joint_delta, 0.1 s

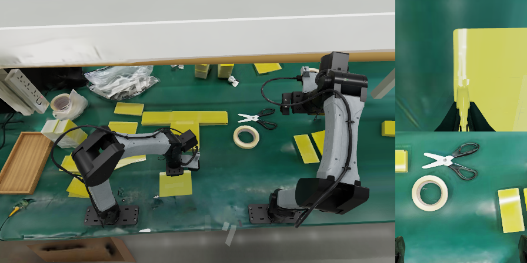R joints -13 78 98 -84 -7 -11, 276 -354 312, 45 2 -89, -1 -100 -3, 98. L joints -53 104 60 -47 2 33, 176 73 17, -4 0 -100, -100 -7 4, 8. Camera -168 -30 894, 53 1 -85, -1 -100 -2

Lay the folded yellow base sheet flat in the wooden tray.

L494480518478485494492
